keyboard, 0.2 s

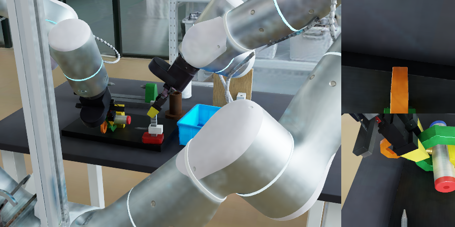R -49 444 1082, -56 82 10, 17 0 99, 34. L -190 495 1124, 10 82 56, -98 -1 19, 20. Camera 560, 0 39 92, 100 1 0

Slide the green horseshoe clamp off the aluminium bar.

L> d2 r11 w9 k10 j2 x20
